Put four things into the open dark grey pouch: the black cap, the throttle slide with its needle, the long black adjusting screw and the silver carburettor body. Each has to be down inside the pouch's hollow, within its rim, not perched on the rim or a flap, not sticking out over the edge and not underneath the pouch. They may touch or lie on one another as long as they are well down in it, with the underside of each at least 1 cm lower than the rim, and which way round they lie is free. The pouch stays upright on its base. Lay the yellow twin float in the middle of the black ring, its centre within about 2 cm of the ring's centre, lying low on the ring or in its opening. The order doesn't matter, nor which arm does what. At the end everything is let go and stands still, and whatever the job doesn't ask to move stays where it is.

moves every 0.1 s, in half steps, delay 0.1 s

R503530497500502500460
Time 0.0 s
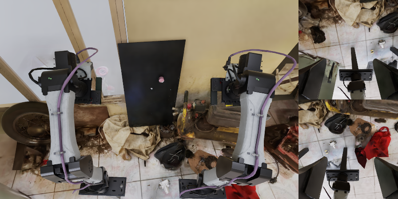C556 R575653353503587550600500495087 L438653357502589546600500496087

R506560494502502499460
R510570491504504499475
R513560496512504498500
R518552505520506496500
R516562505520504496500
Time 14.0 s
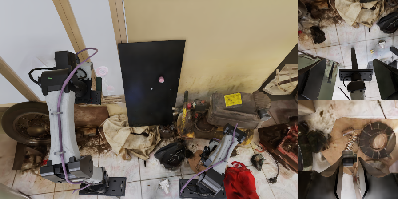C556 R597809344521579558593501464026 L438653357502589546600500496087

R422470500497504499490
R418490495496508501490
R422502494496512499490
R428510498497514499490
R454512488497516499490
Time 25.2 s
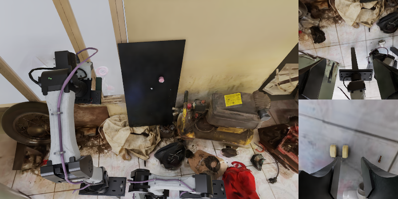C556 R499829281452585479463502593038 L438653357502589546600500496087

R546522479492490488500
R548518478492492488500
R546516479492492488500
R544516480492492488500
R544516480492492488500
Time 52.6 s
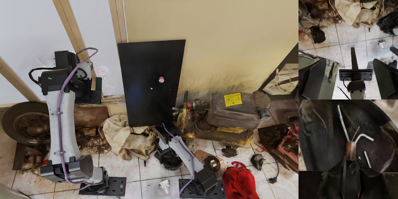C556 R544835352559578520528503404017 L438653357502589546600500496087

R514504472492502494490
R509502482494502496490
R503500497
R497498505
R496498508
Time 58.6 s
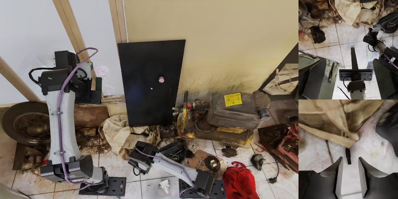C556 R493828342507575566600498492028 L438653357502589546600500496087

R497524484494492502500
R495518485494494502500
R494516487495494504500
R494516487495494504500
R496516487495494504500
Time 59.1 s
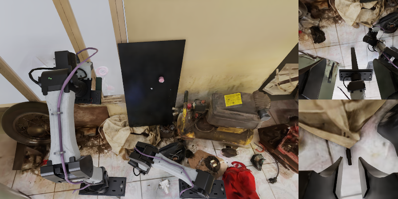C556 R493830342507575566600498492028 L438653357502589546600500496087

R496514489495494504500
R492508494497496505500
R489502499
R489498504
R492498502
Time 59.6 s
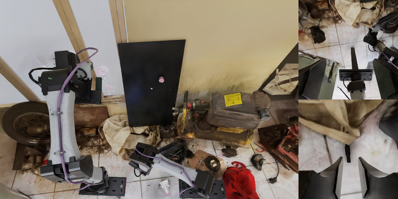C556 R493832340505577564600498495028 L438653357502589546600500496087

hold
hold
hold
hold
R503506501499500498514
R501512502499498498514
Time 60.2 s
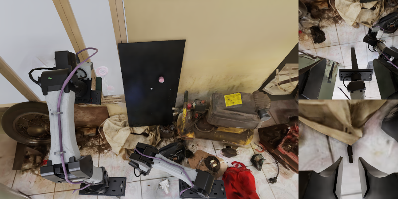C556 R492832340503577564600500495030 L438653357502589546600500496087

R501518502499496498509
R504520501
R506520500499494496500
R504520501
R503516503499494498500
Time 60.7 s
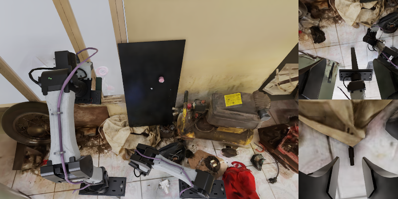C556 R491835341502577564600499498042 L438653357502589546600500496087

R501516504
R503516503
R501518504
R503518503
R505520503
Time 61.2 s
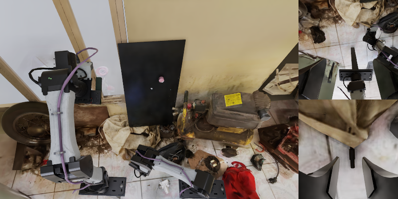C556 R491838341501576564600499500042 L438653357502589546600500496087

R507520502
R507518502
R509512501
R508506499
R510504499
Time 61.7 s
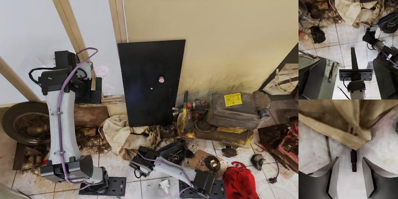C556 R491841341500576565600500501042 L438653357502589546600500496087

R510504499
R509504501
R511504501
R510504499
R510504497
R510502497
R508502498
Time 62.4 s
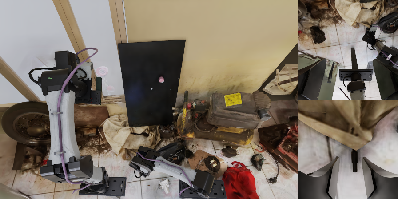C556 R490841341500576565600500501042 L438653357502589546600500496087

R506502498
R504500499
hold
hold
hold
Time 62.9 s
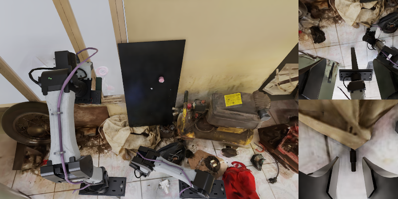C556 R491842340500577564600499501042 L438653357502589546600500496087

R501500502500502500460
R501500502500502500460
R501500502501502502478
R499500503501502502490
R499500503501502502490
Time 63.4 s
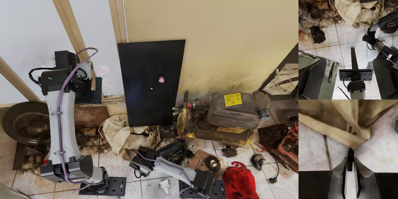C556 R491842340500577564600499501011 L438653357502589546600500496087

R501500502501502502490
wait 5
R503496482
R504494465
R489482472
R473470488
R468440498
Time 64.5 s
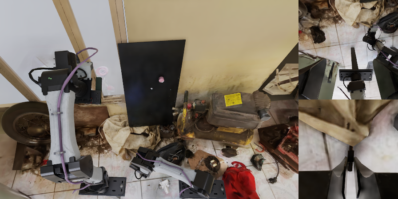C556 R492842339501576564600500499011 L438653357502589546600500496087

R469412502
R463372510503496503490
R457350518504494507490
R478372528505484509490
R499402536507474510490
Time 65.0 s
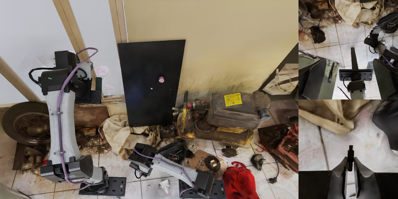C556 R496827336506578562600493499011 L438653357502589546600500496087

R519434538507466508490
R536456541506460504490
R529462545508456506490
R515464554512452511490
R519468553512448511490
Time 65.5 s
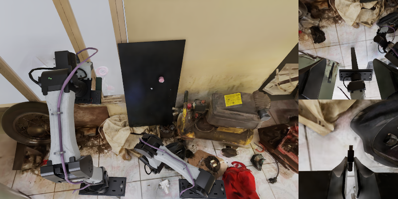C556 R510819340499580560599491513011 L438653357502589546600500496087

R533476544513446506490
R545484536512446505490
R550486530511444503490
R548482533511444503490
R544478538514442504490
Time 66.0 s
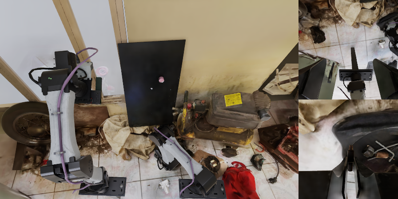C556 R527819346486581557593492535011 L438653357502589546600500496087

R542476539516442503490
R545478536516440503490
R548480531515438501490
R550482530515438501490
R551484528515438501490
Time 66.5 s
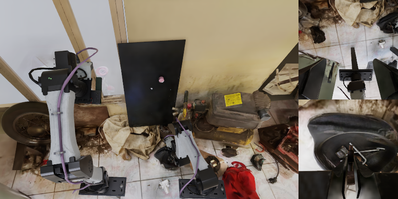C556 R543819353474579555584491554011 L438653357502589546600500496087

R548488525515438500490
R529516526513444500490
R510540532513450502490
R498556532511458503490
R489546506503466503490
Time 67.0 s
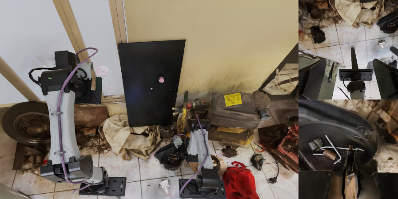C556 R555823358464577553572486568011 L438653357502589546600500496087

R484542490499476504490
R482538491499482504490
R481538500502486506490
R483530506504488505490
R483520507504488505490
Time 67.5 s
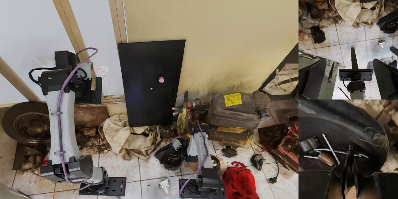C556 R555833357461578549566487574011 L438653357502589546600500496087

R485516505504490505490
R485512505502490506490
R485512505502490506490
R485510505504490505490
R485512505504490505490
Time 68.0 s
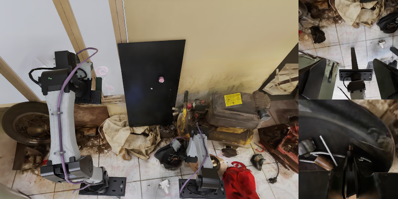C556 R555838358460578549565487574011 L438653357502589546600500496087

R484506503504490505490
R484500503504490505490
R485494505504490505490
R485494507504490505490
R485494507504490505490
R485494507504490505490
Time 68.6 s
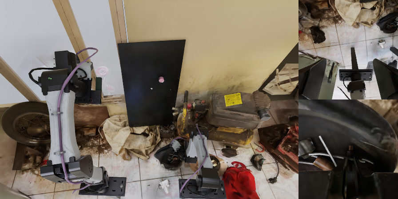C556 R554840357459578548565487575011 L438653357502589546600500496087

R487494506503492503490
R491494505503494503490
R494496506
R497496505
R498496507
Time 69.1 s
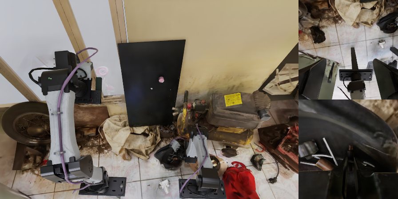C556 R553839357456576548562488577011 L438653357502589546600500496087

R499498504
R501498504
R502498506
R502498506
R501498504
R501498504
R501498504
R501498504
R501498504
R501498504
R501498504
R501498504
R501498504
R501498504
R501498504
R501498504502502499514
R501498504502502499512
R501498504502502499510
R501498504
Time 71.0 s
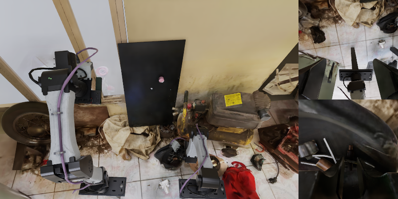C556 R553839357456576548562488577022 L438653357502589546600500496087

R501498504
R501498504
R504486520
R505474536
R505448536
R503424528
R501402504496500499500
R499392492496498499500
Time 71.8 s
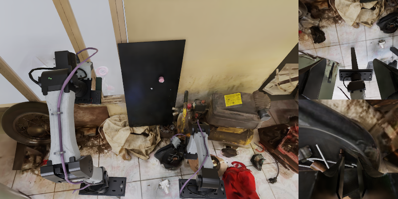C556 R553831363456575550562486577022 L438653357502589546600500496087

R485404465495484497500
R472420446497470497500
R462458426497458497500
R450484411496448499500
R457498432496456501500
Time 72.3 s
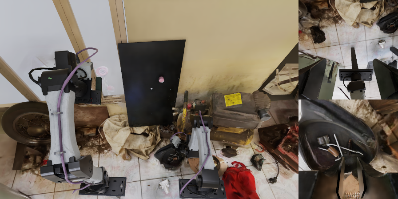C556 R551815355453578541554488583022 L438653357502589546600500496087

R457500426494456502500
R454504410492454501500
R458506409488458502500
R457508398485456500500
R458510390485454499500
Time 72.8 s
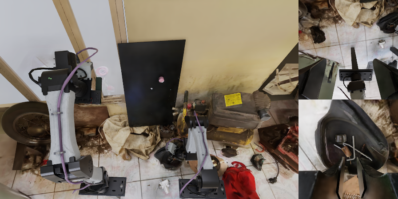C556 R544814347446579530533486594022 L438653357502589546600500496087

R463510392483460499500
R461512380481458500500
R463516373480458498500
R471516379479462499500
R470516369478460497500
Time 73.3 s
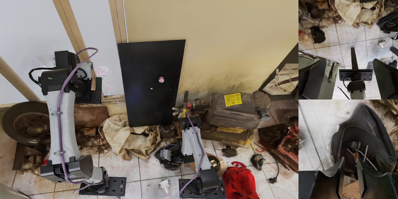C556 R536814334443581514506487599022 L438653357502589546600500496087

R473514372480460496500
R479512383480466496500
R482512380482464495500
R488510392484468495500
R490508398486468494500
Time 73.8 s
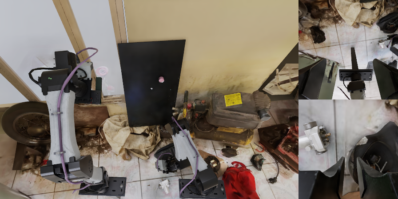C556 R529815321443582497485492598022 L438653357502589546600500496087

R498508410487476494500
R507514424487484494500
R513522435487488492500
R514526439487490492500
R510526446489492491500
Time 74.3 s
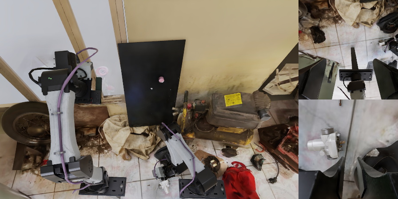C556 R526816313445582489471494596022 L438653357502589546600500496087

R511526455489494493500
R512524458491494492500
R513524462491496492500
R512524460491494492500
R516522463491496490500
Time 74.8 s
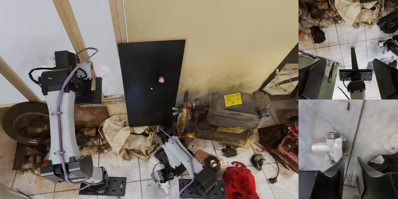C556 R524819310446582484466495594022 L438653357502589546600500496087

R519518467491498490500
R523516467491500490500
R525514467491502490500
R525514467491500490500
R525514467491500490500
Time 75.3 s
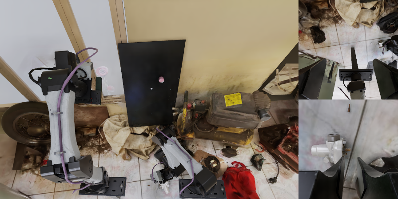C556 R523820309446583483465496593022 L438653357502589546600500496087

R522512472493500492500
R513508483496500495500
R508504491
R503500497
hold
